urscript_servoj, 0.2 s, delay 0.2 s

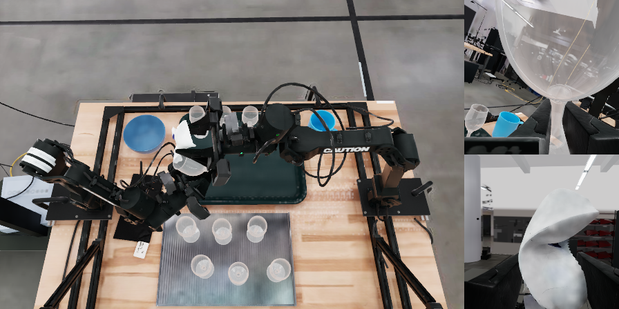R joints 0 105 98 21 -8 1, -12 112 487, -12 96 24, 99 12 2, 40. L joints -21 92 36 81 -55 -4, -6 64 310, 57 -79 23, -79 -45 41, 8. Camera -302 4 1047, 42 1 -91, -1 -100 -1
servoj([-0.0070, 1.8353, 1.7190, 0.3699, -0.1429, 0.0191]) # right
rq_move(128) # right
servoj([-0.3752, 1.5982, 0.6334, 1.4147, -0.9649, -0.0769]) # left
rq_move(230) # left

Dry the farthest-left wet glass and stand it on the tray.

servoj([-0.0064, 1.8321, 1.6437, 0.4477, -0.1409, 0.0147]) # right
rq_move(143) # right
rq_move(255) # left
